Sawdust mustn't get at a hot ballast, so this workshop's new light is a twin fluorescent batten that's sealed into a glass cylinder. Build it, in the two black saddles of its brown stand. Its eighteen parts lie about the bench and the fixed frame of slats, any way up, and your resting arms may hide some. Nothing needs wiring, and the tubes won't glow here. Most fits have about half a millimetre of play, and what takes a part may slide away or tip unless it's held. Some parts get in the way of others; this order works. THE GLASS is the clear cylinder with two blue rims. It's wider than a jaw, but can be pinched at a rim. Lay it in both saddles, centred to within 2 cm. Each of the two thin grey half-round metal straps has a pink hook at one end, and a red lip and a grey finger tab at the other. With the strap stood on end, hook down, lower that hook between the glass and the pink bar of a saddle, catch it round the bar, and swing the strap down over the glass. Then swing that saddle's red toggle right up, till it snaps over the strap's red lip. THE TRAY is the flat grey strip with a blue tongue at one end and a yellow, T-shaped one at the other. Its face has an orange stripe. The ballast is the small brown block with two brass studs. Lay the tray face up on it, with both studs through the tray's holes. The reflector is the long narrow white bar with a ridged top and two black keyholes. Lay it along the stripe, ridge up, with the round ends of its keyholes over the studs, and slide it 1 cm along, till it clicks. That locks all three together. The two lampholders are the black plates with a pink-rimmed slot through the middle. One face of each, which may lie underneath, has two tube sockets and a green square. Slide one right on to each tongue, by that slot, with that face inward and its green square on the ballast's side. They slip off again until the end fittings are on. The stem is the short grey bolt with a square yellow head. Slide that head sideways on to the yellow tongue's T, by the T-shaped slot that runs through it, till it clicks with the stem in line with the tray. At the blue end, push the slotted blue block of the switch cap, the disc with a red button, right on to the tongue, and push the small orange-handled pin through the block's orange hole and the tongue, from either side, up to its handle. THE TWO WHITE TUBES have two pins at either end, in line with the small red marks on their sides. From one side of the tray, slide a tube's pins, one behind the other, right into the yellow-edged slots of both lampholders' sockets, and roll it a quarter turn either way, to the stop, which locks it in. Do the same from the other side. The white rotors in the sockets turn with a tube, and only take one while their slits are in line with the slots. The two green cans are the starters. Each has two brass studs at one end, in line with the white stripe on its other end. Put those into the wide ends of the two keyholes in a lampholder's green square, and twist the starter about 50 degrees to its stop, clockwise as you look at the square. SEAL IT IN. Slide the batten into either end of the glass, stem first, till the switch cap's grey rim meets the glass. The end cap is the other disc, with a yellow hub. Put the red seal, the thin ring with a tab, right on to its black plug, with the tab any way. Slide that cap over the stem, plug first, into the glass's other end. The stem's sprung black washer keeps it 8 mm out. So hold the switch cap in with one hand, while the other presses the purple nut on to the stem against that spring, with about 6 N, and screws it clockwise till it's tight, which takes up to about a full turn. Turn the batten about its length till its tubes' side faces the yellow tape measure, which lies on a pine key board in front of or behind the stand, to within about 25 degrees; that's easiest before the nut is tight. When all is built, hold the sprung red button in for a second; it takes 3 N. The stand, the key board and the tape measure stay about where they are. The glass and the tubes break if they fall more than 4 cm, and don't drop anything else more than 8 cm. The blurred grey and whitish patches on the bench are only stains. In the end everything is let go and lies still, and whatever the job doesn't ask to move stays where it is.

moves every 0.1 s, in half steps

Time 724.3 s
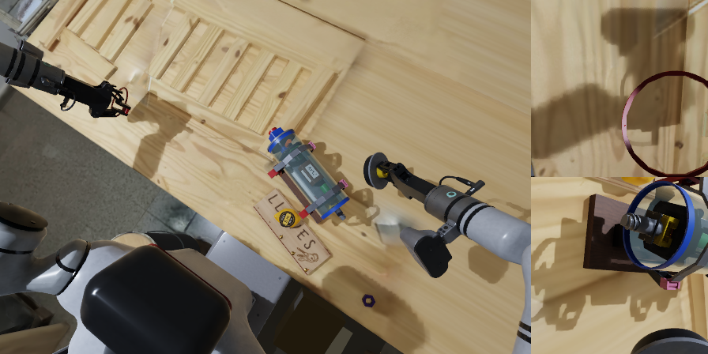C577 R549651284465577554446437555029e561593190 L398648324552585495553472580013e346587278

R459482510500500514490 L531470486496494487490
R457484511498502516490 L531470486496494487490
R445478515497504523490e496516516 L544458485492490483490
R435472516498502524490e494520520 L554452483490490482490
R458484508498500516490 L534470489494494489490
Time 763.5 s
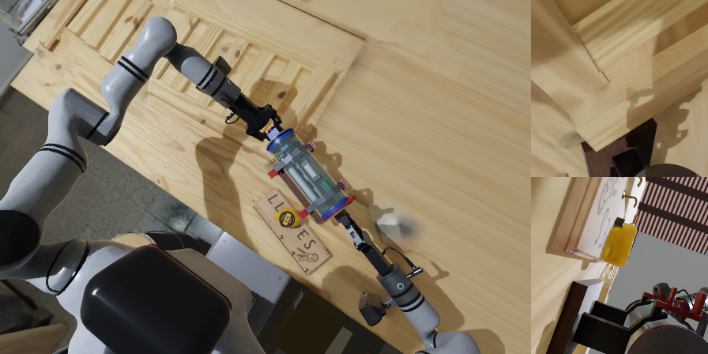C577 R529662259441500581470408477027e538633177 L491663310566565461573458554032e404614302

R494500503510500485490 L503498497
R499500504513498485490 L503498497
R499500504509498492490 L503498497
R496500504 L503498497
R497500503 L503498497
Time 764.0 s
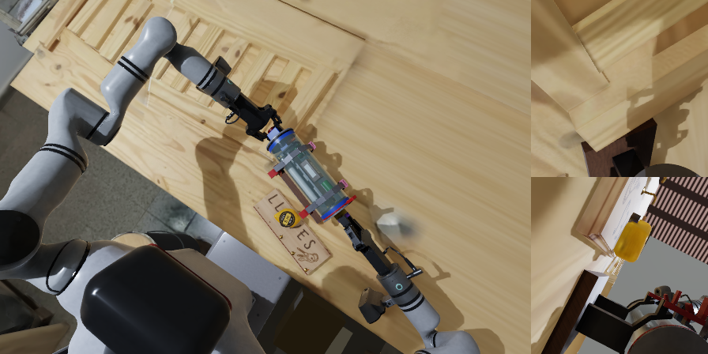C577 R529662259441499580462412471027e538633177 L491663310566564461573458554032e404614302

L503498497
R500500500 L503498497
L503498497
L503498497
L503498497
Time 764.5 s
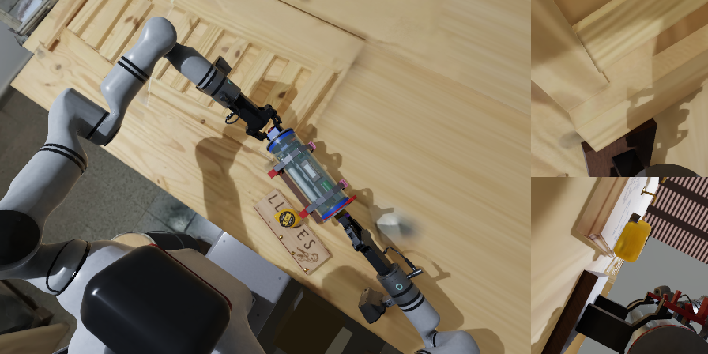C577 R529662259441499580463412471027e538633178 L491663310566564461573458554032e404614302

L503498497
L503498497
L503498497
L503498497
L503498497
L503498497
L503498497
L503498497
R500500500480500528490 L503498497
R499500501460500553490 L503498497
R497502503456500558490 L503498497
R497502503456500560490 L503498497
R500500500500500500490 L503498497
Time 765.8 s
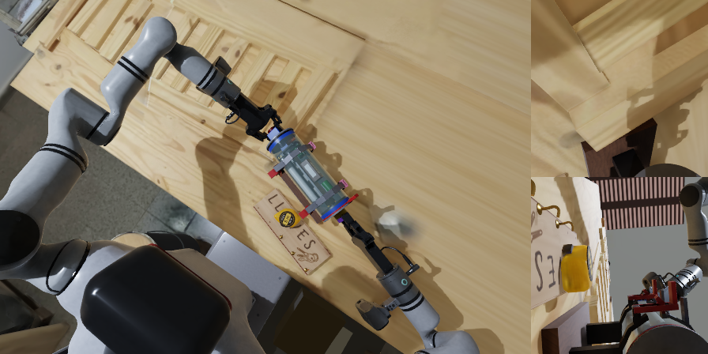C577 R529662259441499581501400499027e538633177 L491663310566564461573458554032e404614302

R500500500500500500490 L503498497
R500500500486500520490 L503498497
R500500500496500507490 L503498497
L503498497
L503498497
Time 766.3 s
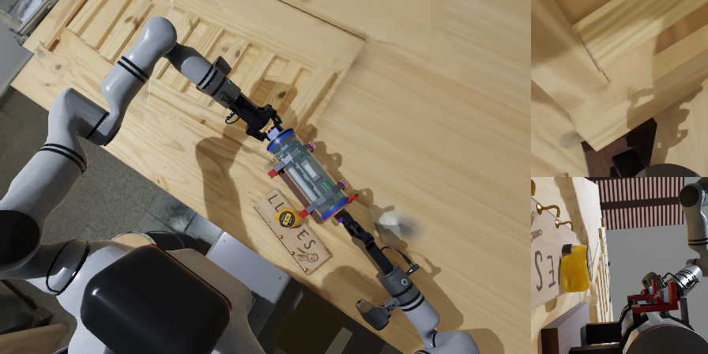C577 R529662259441499581505400502027e538633177 L491663310566564461573458554032e404614302

L503498497
L503498497
R500500500509500486490 L504498496
R500500500519500473490 L504498496
R500500500521500470490 L504498493
R499500501521500470490 L504498493
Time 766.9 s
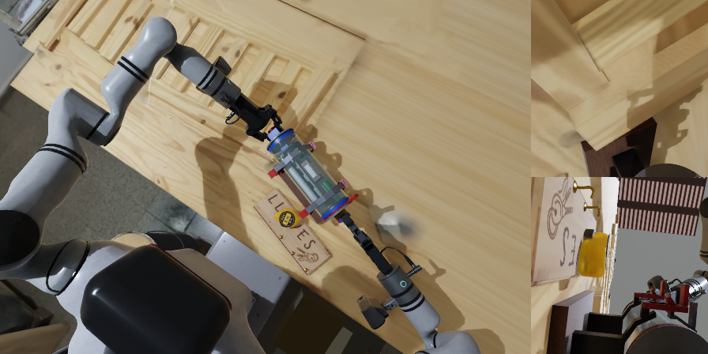C577 R529662259441499581487401490027e538633177 L491663310566565461573458554032e404614302

R499500501521500470490 L504500493
R499500501521500470490 L506500492
R499500501513500485490 L506500492
L506500492
R497500503 L506500492
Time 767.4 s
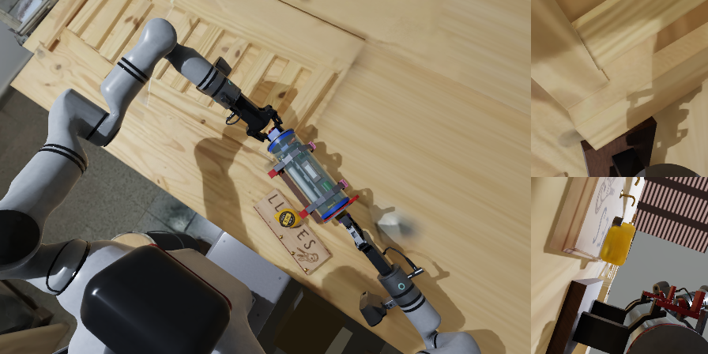C577 R530662259441499581472406479027e538633177 L491663310566565461573458554032e404614301

R497500503 L506500492
R497500503 L504500493
R497500503 L504500493
R497500503 L506500492
R497500503 L506500492
R497500503 L504500493
R497500503 L504500493
R497500503490500513490 L506500492
R497500503481500527490 L506500492
R497500503480500528490 L504500493
